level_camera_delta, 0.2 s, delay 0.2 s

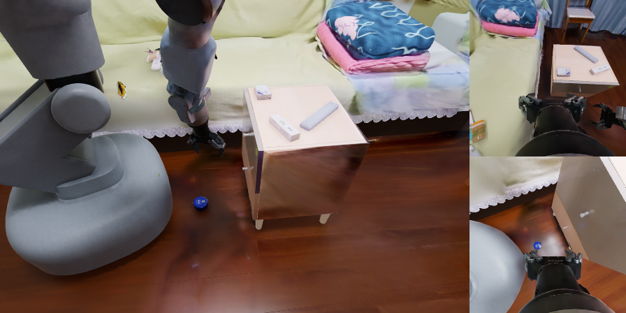R -93 624 673, 13 98 17, 94 -7 -32, 89. L -71 365 949, 53 85 6, 13 0 -99, 102. Camera 543, 0 68 73, 100 1 0

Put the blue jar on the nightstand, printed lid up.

R482549502502512501501 L500500500500500500501
